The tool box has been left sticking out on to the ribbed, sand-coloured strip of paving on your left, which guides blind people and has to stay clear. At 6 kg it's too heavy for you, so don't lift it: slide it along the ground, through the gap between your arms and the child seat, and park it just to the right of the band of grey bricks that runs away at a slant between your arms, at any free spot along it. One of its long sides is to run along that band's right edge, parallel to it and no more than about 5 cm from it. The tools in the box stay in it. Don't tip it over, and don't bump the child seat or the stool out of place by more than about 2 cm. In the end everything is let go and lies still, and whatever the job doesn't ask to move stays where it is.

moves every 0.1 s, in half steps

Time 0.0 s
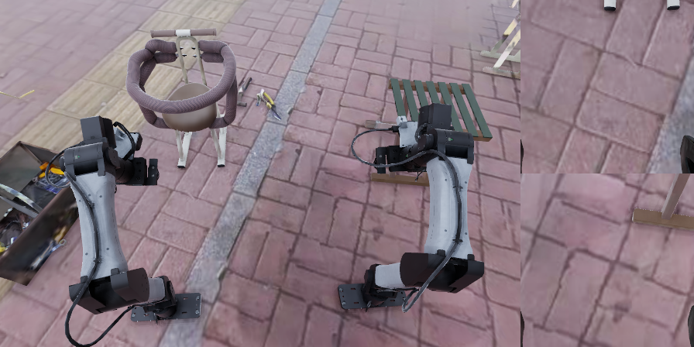C555 R589663379499587549600499503098 L413663371500588548600500500098

L476506515501506498460
L452510531501512498460
L407518557505522496477
L378518578511532497500
L359518584520540497500
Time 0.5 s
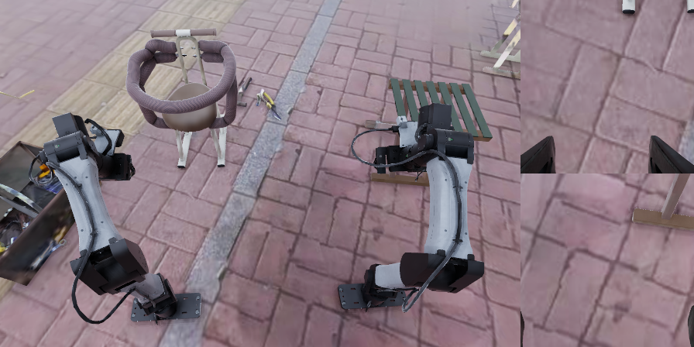C555 R589663379499587549600499503098 L396668378504588547600497498059

L360516582526546498500
L362518574531548501500
L364522569533546502500
L365534562535544503500
L367546559536542501500
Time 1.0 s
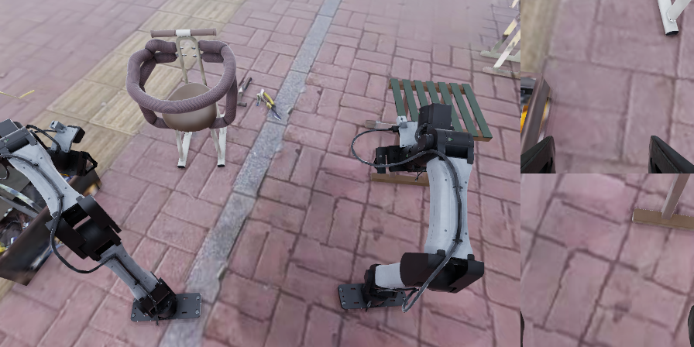C555 R589663379499587549600499503098 L363676392514581557598498479059

L390552550531538501500
L411552541528534499500
L447540528522528498500
L469528520520522497500
L494512508514516494500
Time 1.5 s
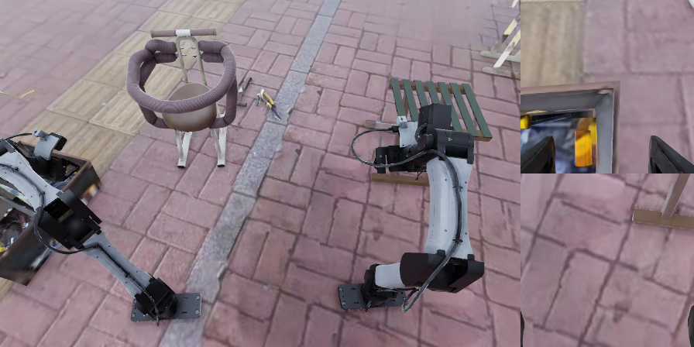C555 R589663379499587549600499503098 L344687399521574564594504465059

L505500503510510494500
L508494502508508493500
L509496500505504491500
L507498499504504493500
L508504497503504490500
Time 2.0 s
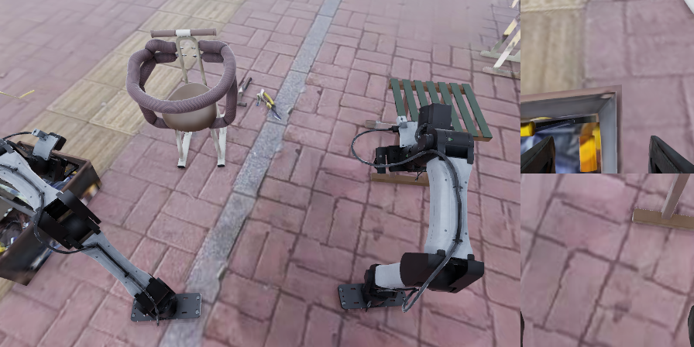C555 R589663379499587549600499503098 L344686400522573565593506463059

L508504497501504489500
L508504497501502489500
L508506497501502489500
L512506495501502489500
L512506495501502489500
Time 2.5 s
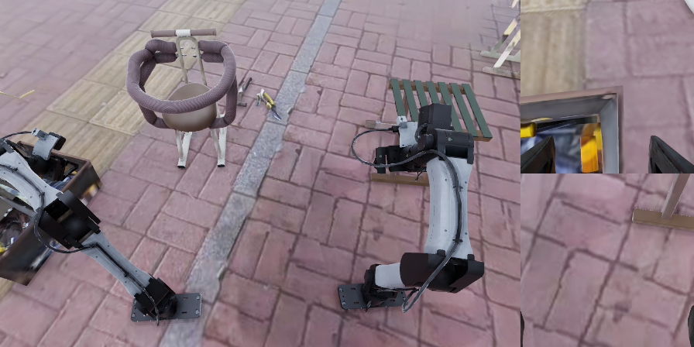C555 R589663379499587549600499503098 L344687400522573565592506462059

L511506497501502489500
L509502496503502490500
L509500496502502492500
L509502496502502492500
L513526498491502491500
L517552498481502492500
L517572498477502492500
L515588497477502492500
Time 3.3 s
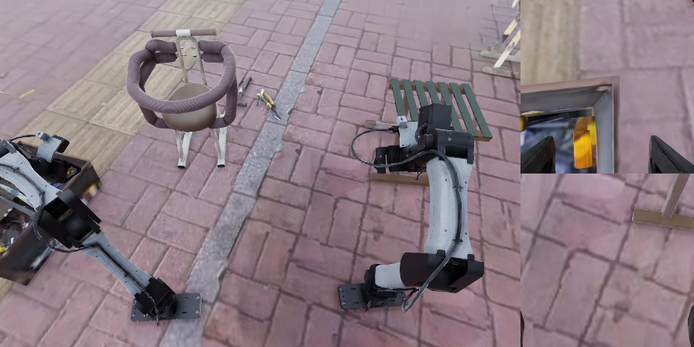C555 R589663379499587549600499503098 L345692399523576561592503462059

L522578493483502493500
L526560489490502497500
L575528478493504487500
L618488474496508482500
L640468474494512472500
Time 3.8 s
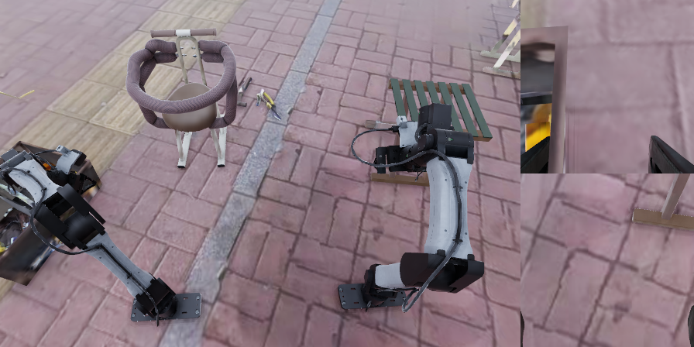C555 R589663379499587549600499503098 L350706396524581554592498461059

L660466471488514458500
L666464468485514447500
L674462465483516441500
L677462460482516436500
L683460457481518433500
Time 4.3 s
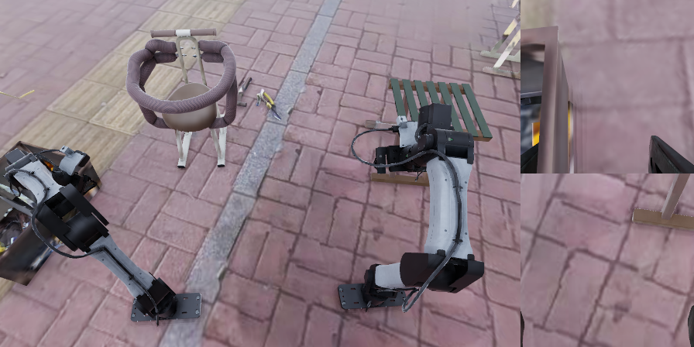C555 R589663379499587549600499503098 L351707396518581555592505461059

L689460450480520431500
L694460446480522431500
L698460442479522428500
L703458437477524427500
L708458431475524423500
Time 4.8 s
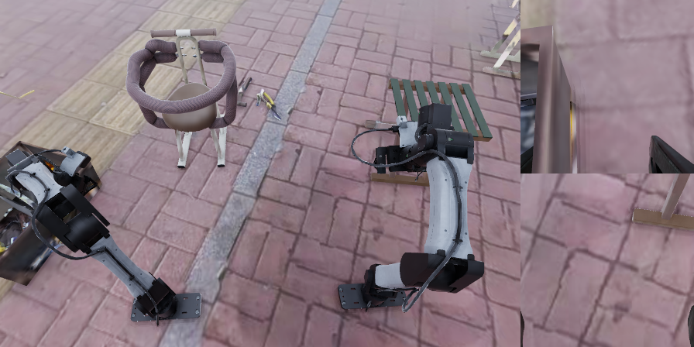C555 R589663379499587549600499503098 L351707396517581556591509460059

L714458425473526422500
L719458419472526420500
L725456413470526416500
L727456407470528416500
L733456401468528415500
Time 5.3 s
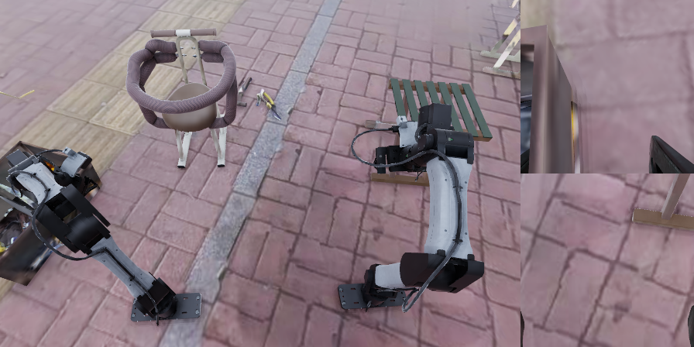C555 R589663379499587549600499503098 L351707396516581556590511458059

L738456392468532415500
L742456384468534415500
L747456375466536414500
L753456367465540416500
L758454358465542416500
L763454349465544416500
L767454340463548415500
L772454331463550415500
L777454323463554415500
L781454314463556415500
L786454305461560416500
L791454296461562416500
L796454286458566417500
L801454277455568418500
L806456268454572419500
L810456256453574421500
L814458247452578423500
L819460239452580425500
L819460239453580426500
L819460239452580425500
L819460239452580425500
L819460239452580425500
L819460239452580425500
L819460239452580425500
L819460239452580425500
L819460239452580425500
L819460239452580425500
L819460239452580425500
L819460239452580425500
L819460239452580425500
L819460239452580425500
L500500500500500500500
hold
L507498499
L513500498
L513500498
L497488519492498503492
L482476538485496510492
L484480535486496509484
L499500515488496501484
L511522488487496491484
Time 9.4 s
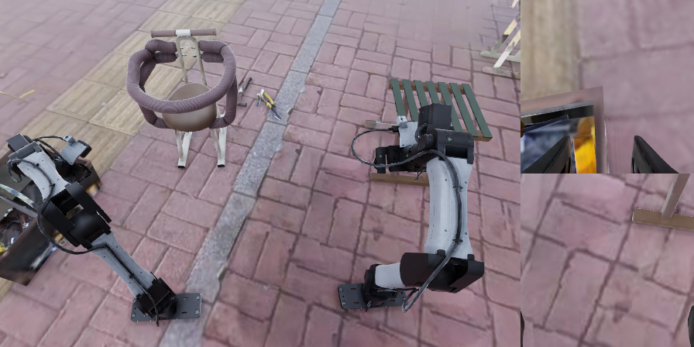C555 R589663379499587549600499503098 L348701403509583555589519458036

L508524484488496489484
L507520488491496491484
L506518489493496492484
L505516491493498492486
L506516492494498490489
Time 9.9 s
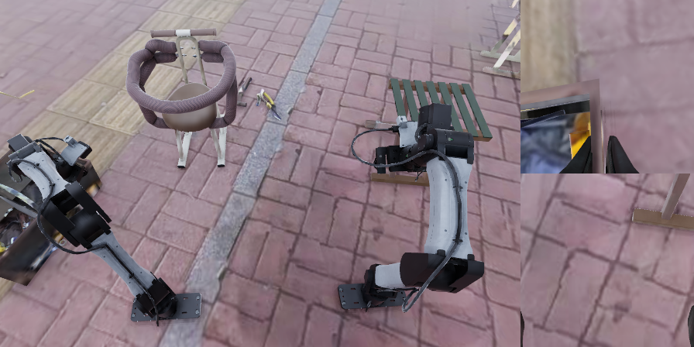C555 R589663379499587549600499503098 L348702402508584553589518458008

L509516491494498490492
L509516491494498490494
L509516491496500491495
L510516489494500490495
L540496492497506485493
L571478494498510478493
L595462496501514473493
L614444494503518468493
L625438494503520465493
L634432494503522463493
L638432491503522463493
L642432489504524462493
L646430484504524462493
L650430482503526461493
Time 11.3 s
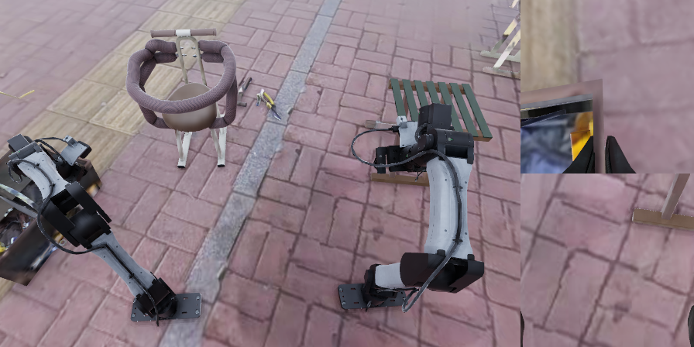C555 R589663379499587549600499503098 L348702402507584553590518459007

L655430480503526461493
L659430478502528458494
L662430475502530458494
L667428471502530458494
L671430468501532455494
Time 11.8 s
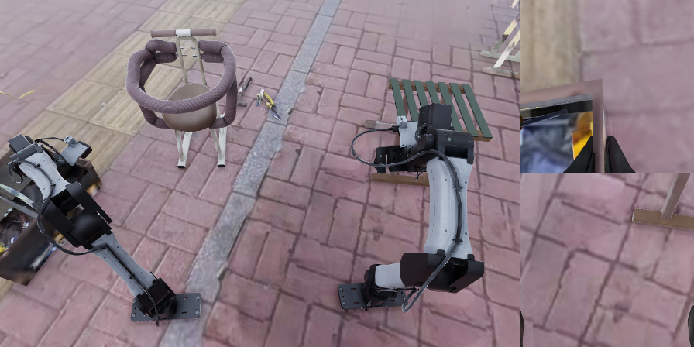C555 R589663379499587549600499503098 L348702402506584554589520460007

L675432464501534455494
L677432460499536454494
L681434457497536453494
L683434454497538453494
L684436452498538452494
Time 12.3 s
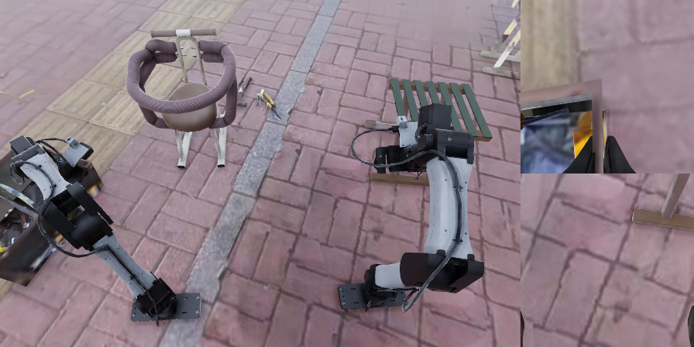C555 R589663379499587549600499503098 L349702401505584554589521459007

L687436450497540451494
L688438448497540451494
L686438447495540450494
L690440444495540450494
L688440443496540448494
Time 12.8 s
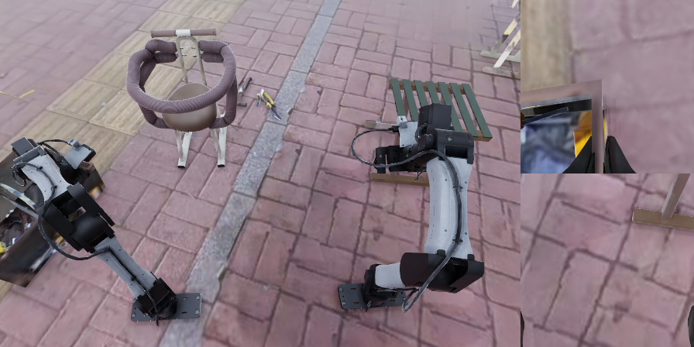C555 R589663379499587549600499503098 L351702399506584554588522457007

L692442441494540447494
L690442440494542447494
L690444440494540447494
L691444438494542447494
L692446436492542446494
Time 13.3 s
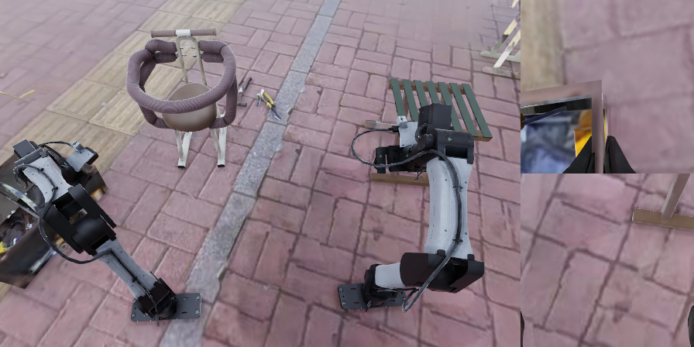C555 R589663379499587549600499503098 L353702397507585553586522454007

L692446436493540444494
L690448435493540444494
L691448434493542444494
L691450434491542443494
L691450434491540443494
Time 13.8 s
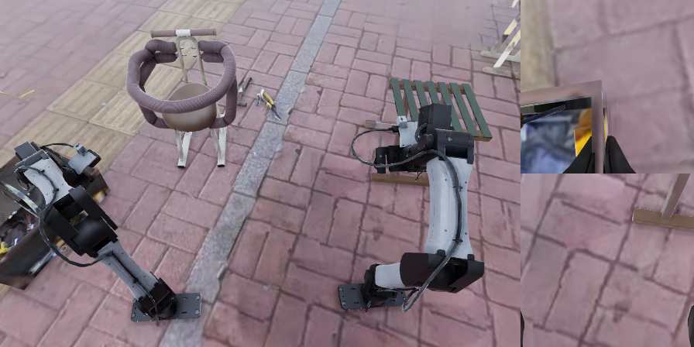C555 R589663379499587549600499503098 L356702394508585552584522451007

L691450429491540443494
L692452427491542443494
L692452427491540443494
L689454428490540443494
L690454426490540443494
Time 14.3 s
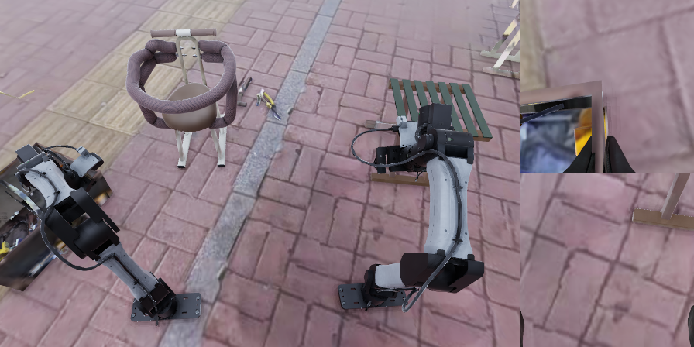C555 R589663379499587549600499503098 L359702392510585551583522448007

L645472448490534454494
L601492467494528465494
L576502477494524472494
L552514482495522479494
L552514482495522479494
L555514482495522479494
L555512482495522479494
L555514482495522479494
L555514482495522479494
L555514482495522479494
L555512482495522479494
L555514482495522479494
L555514482495522479494
L555512482495522479494
L555512482495522479494
L555512482495522479494
L555512482495522479494
L500500500500500500494
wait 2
L504502497
L531482496502506492494
L560462493503510486494
L583446492506514480494
L605428490509516475494
L616422486508518472494
L624414484509520471494
L627414481509520471494
L631414479510522469494
L635414476510522469494
L639414472508524468494
L641414468508524468494
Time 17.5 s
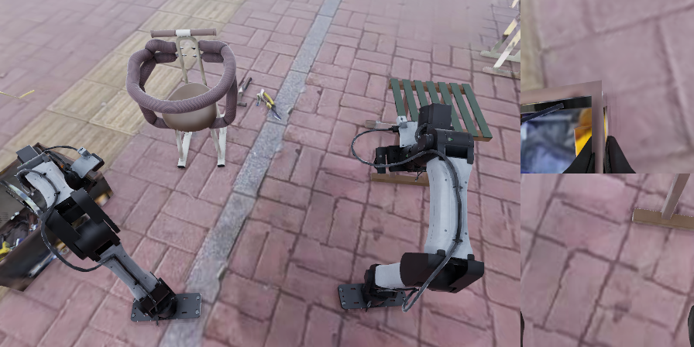C555 R589663379499587549600499503098 L359702391510585551582522448007

L645414466509526466494
L648414463509528466494
L651412462509528466494
L652414460507528465494
L650416459507528465494
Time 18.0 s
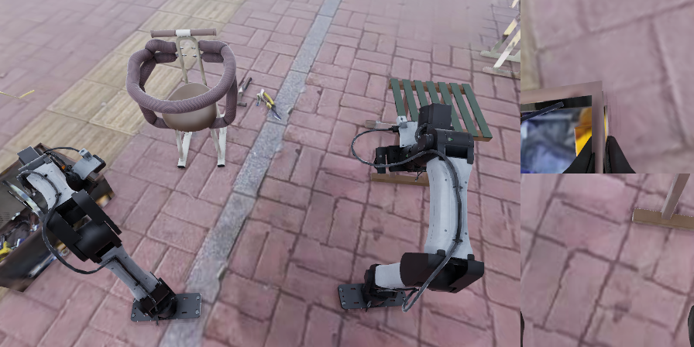C555 R589663379499587549600499503098 L361702389510585551582522447007

L651416458508528463494
L653418454508530463494
L654418452506530463494
L653420450506530463494
L654422448506530463494
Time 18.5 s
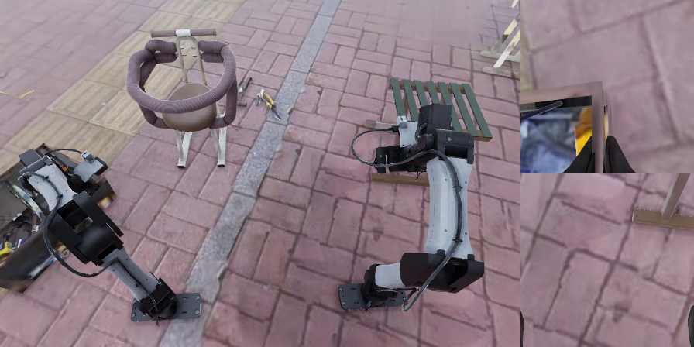C555 R589663379499587549600499503098 L363702387511586550580523444007

L655424446504530462494
L654424443504530462494
L652426442505530460494
L654428439504530459494
L655428437504532459494
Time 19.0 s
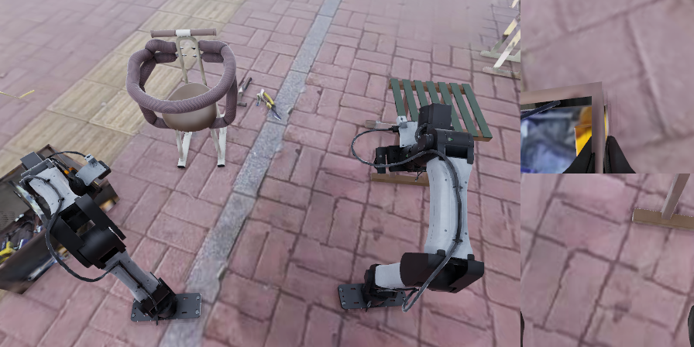C555 R589663379499587549600499503098 L366702384512586549578523441007

L653430436504530459494
L500500500500500500494
L500500500500500500494
L497496510
L498496508
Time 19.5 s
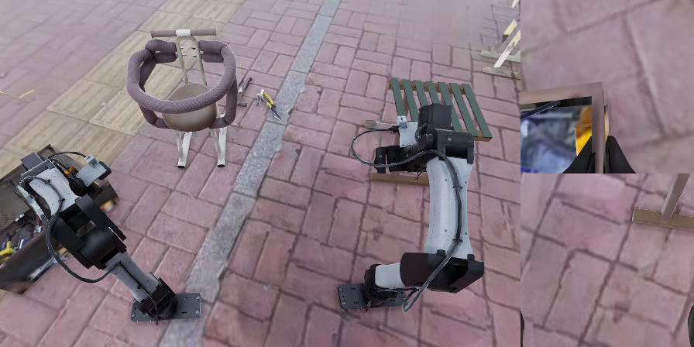C555 R589663379499587549600499503098 L366702384513586549578522441007

L498496508501500498540
L501496507501500498540
L500496509501500498540
L498496508501500498514
L499496506501500498507
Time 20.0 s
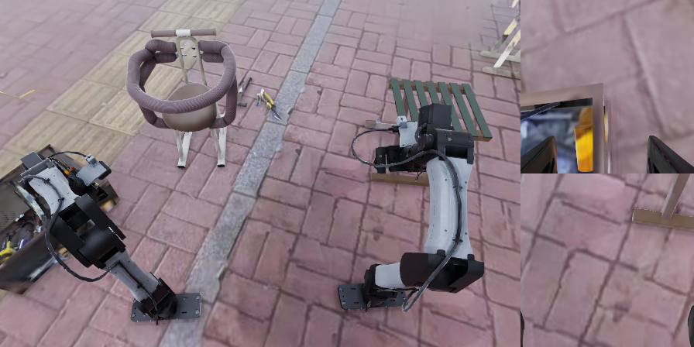C555 R589663379499587549600499503098 L366702384513586549577522440057

L499494506
L500494504
L499494506
L499466506
L498438508
L484396501501490498500
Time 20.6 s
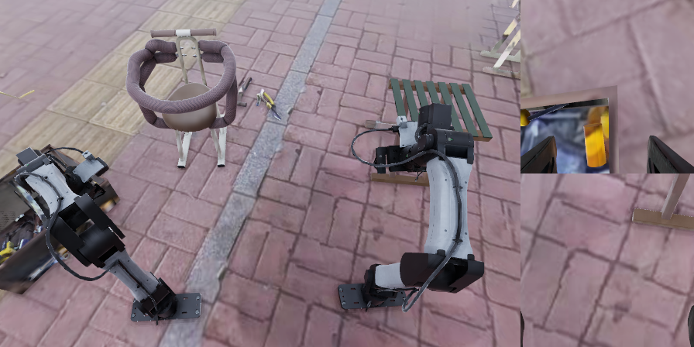C555 R589663379499587549600499503098 L365696386512586550577524441057

L476376490498482495500
L444408464493462487500
L418454441489442478500
L398500419486426470500
L389516414488422471500
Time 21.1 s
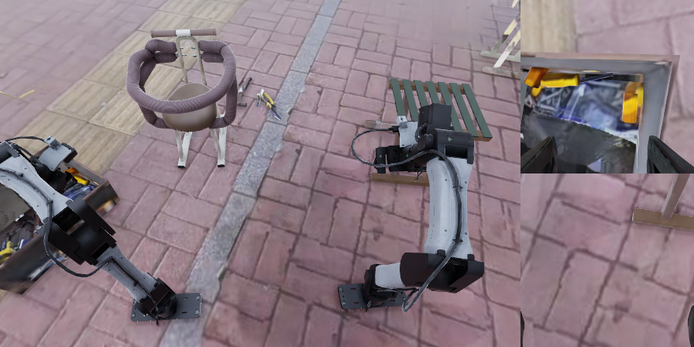C555 R589663379499587549600499503098 L350680380502585553589522461057

L389510414492420477500
L389500414494420481500
L390498408498420483500
L390502404499420484500
L395508395499418484500
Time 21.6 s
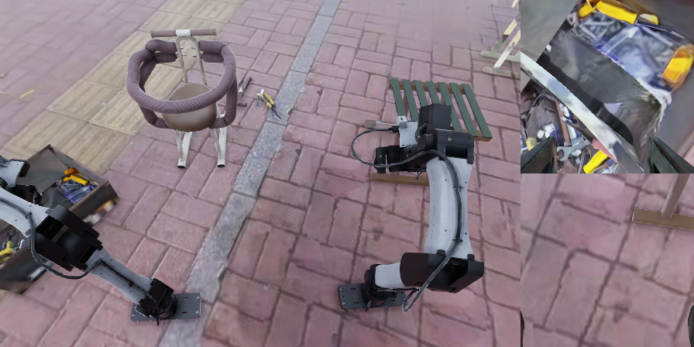C555 R589663379499587549600499503098 L329681362487586549599512506057

L397508391501418485500
L402508385503418486500
L402508381504418488500
L406512374506418489500
L408514370506418492500
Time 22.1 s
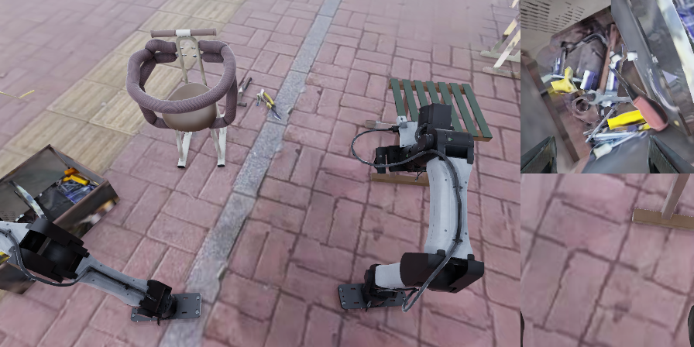C555 R589663379499587549600499503098 L311683340473587541586503551057

L421518379507426495500
L431520391506434497500
L449524421505450498500
L463536442504460497500
L475534466501474498500
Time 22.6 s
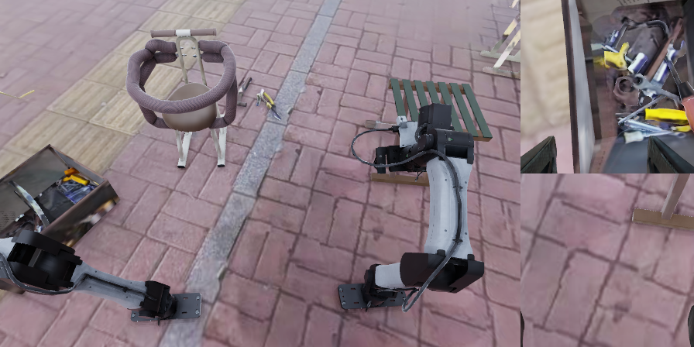C555 R589663379499587549600499503098 L303689323465588534566498575057

L480516478500482500500
L480494483499486506500
L482492483499488506500
L483492484500488504500
L486494484500490504500
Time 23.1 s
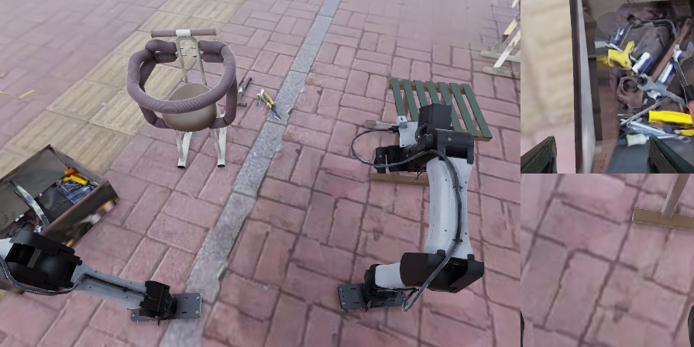C555 R589663379499587549600499503098 L302690323465587533565497576057

L488494485498490504500
L488494485498490504500
L489494483498490504500
L488494485498490504500
L488494485498490504500
L488494485498490504500
L488494485498490504500
L488494485498490504500
L490494485500490504500
L492494489501494503500
L495496493
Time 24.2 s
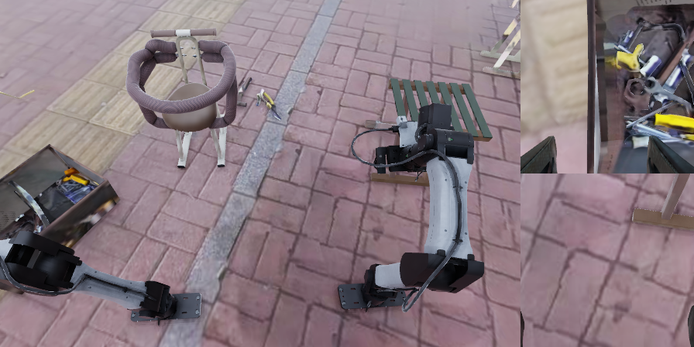C555 R589663379499587549600499503098 L300690321462587531562498579057

L499496497
hold
hold
hold
hold
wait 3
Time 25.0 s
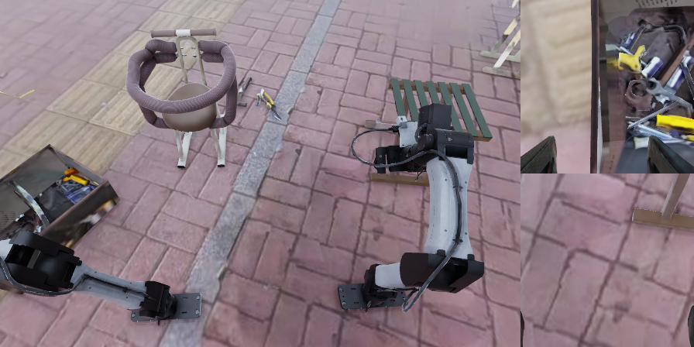C555 R589663379499587549600499503098 L300689321461587531561499579057

hold
hold
L493530501498498499500
L483560502
L484582501498498499492
L486584501499498502492
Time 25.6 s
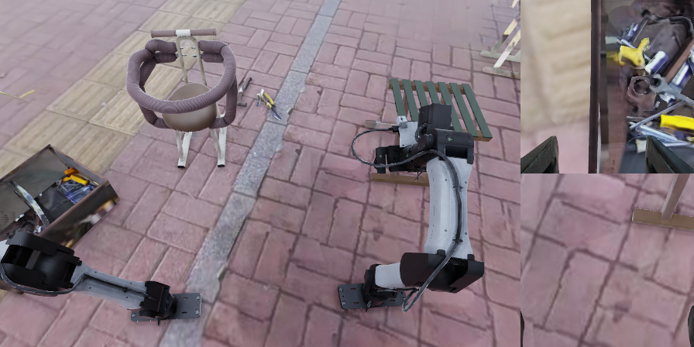C555 R589663379499587549600499503098 L300698321464588531561497580052

L486560501499498506475
L486536501500498509480
L483506502499500511460
L487494502499500511469
L492490503498500508486
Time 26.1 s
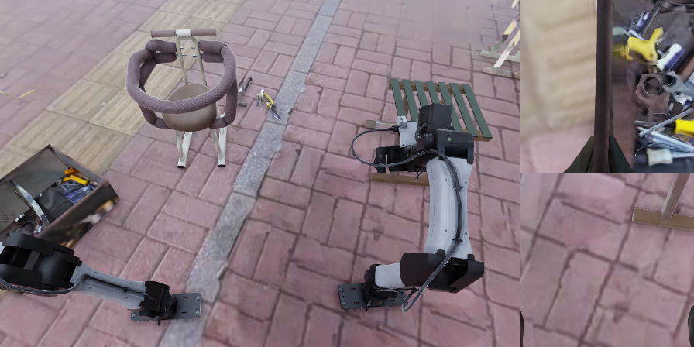C555 R589663379499587549600499503098 L299706320464588530560498580007

L497492505502500505494
L497492505502500505494
L495492504502500505494
L509470521506502506494
L523448534510506507494
L534430547512510507494
L546412554517512507494
L552406559518514505494
L555398563519514508494
L559398563519514508494
L562396562521512507494
L566396564521512507494
L570396564522512505494
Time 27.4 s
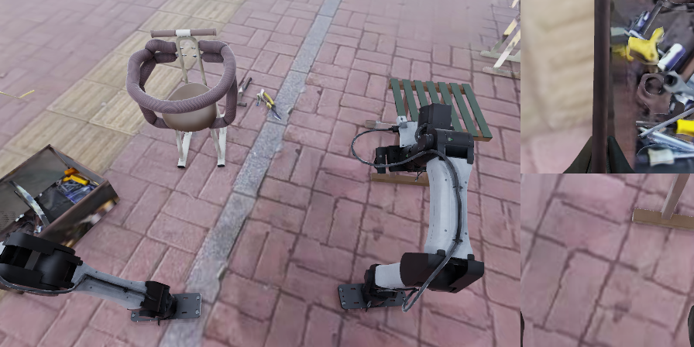C555 R589663379499587549600499503098 L299706320463588529561499580007

L574396566522512505494
L575394567522512505494
L577394568523510503494
L576394570525510504494
L576396570525510504494
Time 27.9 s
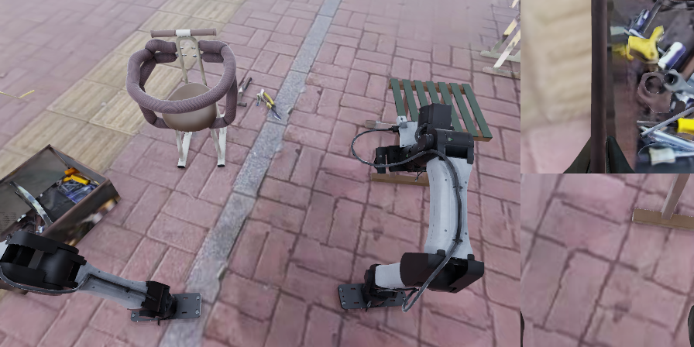C555 R589663379499587549600499503098 L302706319463588528560500580007

L575396571525510504494
L577396572525510504494
L577398572527510505494
L577398572527510505494
L576400574527510505494
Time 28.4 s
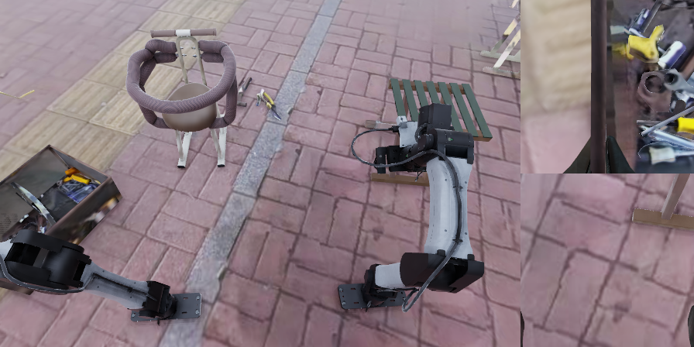C555 R589663379499587549600499503098 L305706319462589526557500582007

L575400576527510505494
L575402576526510507494
L574402578527510505494
L574404578528512506494
L572404579528512508494
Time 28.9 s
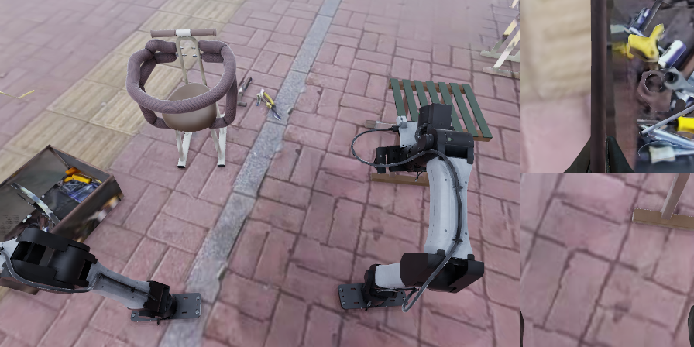C555 R589663379499587549600499503098 L309706318462589525554500584007

L571406580528512508494
L571406580528512508494
L568406581528512508494
L568408581528512508494
L568408581529514509494
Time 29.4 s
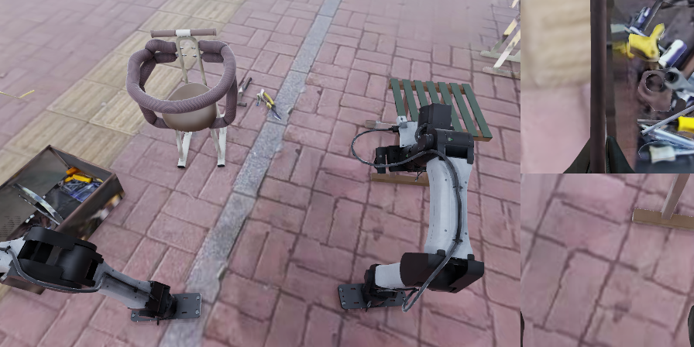C555 R589663379499587549600499503098 L313705318461589523551500586007

L567410583529514509494
L565410582529514509494
L564410584529514509494
L564412584529514509494
L566412585529514509494
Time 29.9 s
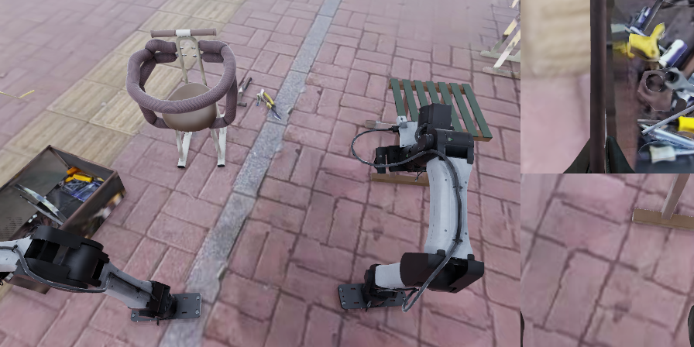C555 R589663379499587549600499503098 L316705318460589521548501588007

L565412586531514510494
L534436561522510509494
L503460538516506508494
L484476521511504508494
L469490506507500508494
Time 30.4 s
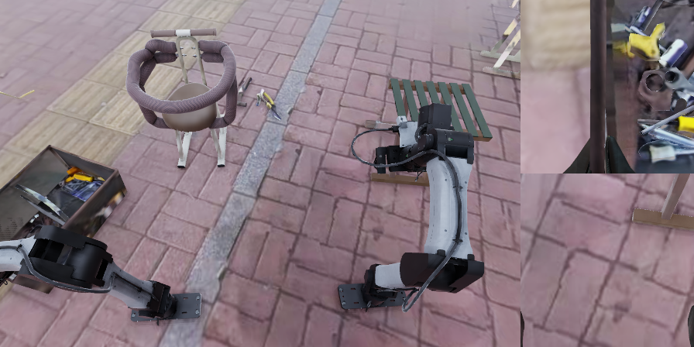C555 R589663379499587549600499503098 L318705318460590520547501588007

L471490507507502508494
L471490512509502509494
L471488512508502511494
L471488512508502511494
L471488512508502511494
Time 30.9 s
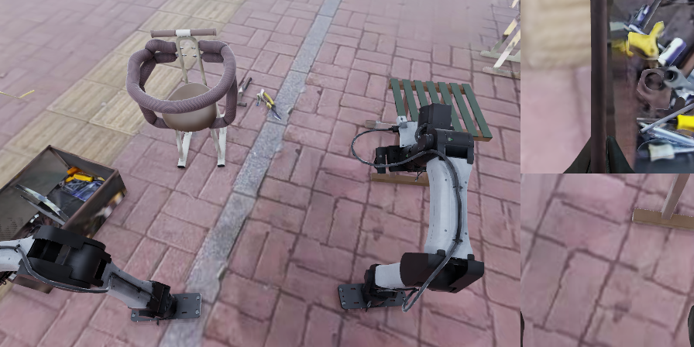C555 R589663379499587549600499503098 L318705318462590521547500588007

L471490512507502513494
L471488512507502513494
L471488512507502513494
L471488512507502513494
L471490512507502513494
L471490512507502513494
L471490512507502513494
L471488512507502513494
L497476528508506506494
L522464543511510501494
L533450558515514501494
L542436570520518501494
L547432574522520500494
L552426582524522501494
L555424581524522501494
L556424582524520501494
L560424584524520501494
L563424585526520502494
L567422587526520502494
L571422587526518502494
L575422589526518502494
L579422589529518502494
L580422592529518502494
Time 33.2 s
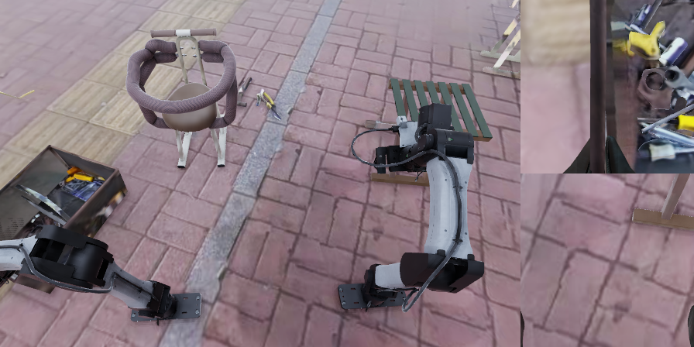C555 R589663379499587549600499503098 L320705318461590519546501589007

L580422592529518502494
L579422591530518502494
L578424593530518502494
L578424593530518502494
L579424594530518502494
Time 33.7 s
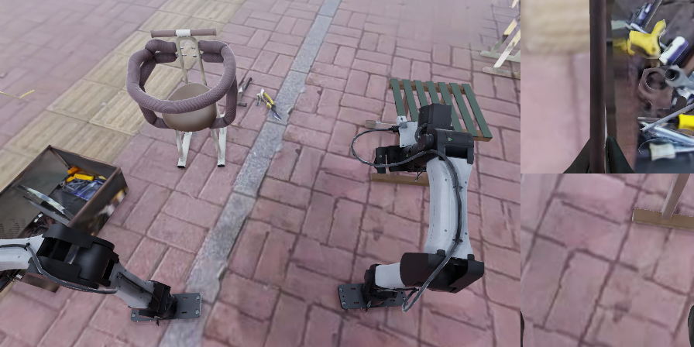C555 R589663379499587549600499503098 L323705318461591517543501591007

L579426594530518502494
L579426594532518503494
L577426595531520505494
L574426596531520505494
L573426597533520506494
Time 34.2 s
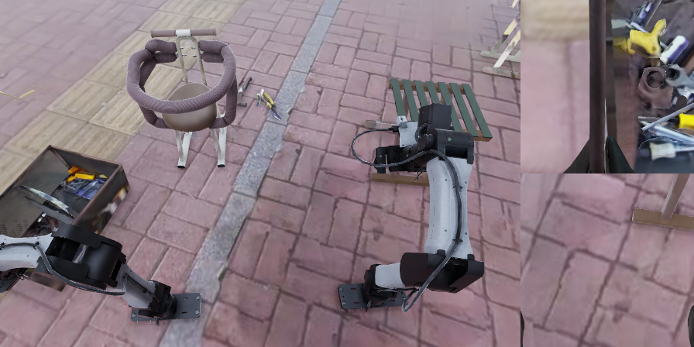C555 R589663379499587549600499503098 L328705319461591515539501592007

L571426596533520506494
L570426598533520506494
L569426597534520509494
L566426598534520509494
L563426599534522509494
